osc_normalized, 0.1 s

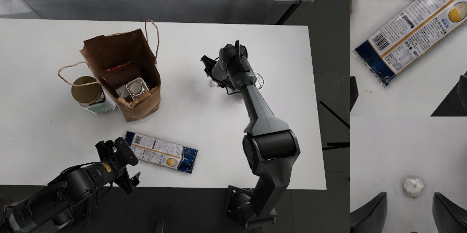R 465 -207 49, 9 0 -100, -70 -71 -6, 47. L 157 94 138, 16 -23 -96, -80 -61 1, 99. Camera 194 -42 747, 17 -2 -99, 1 -100 2

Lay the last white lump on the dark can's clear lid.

[0.001, -0.009, -0.049, -0.012, 0.026, 0.000, 0.06, 0.000, 0.000, 0.000, 0.000, 0.000, 0.000, -1.00]
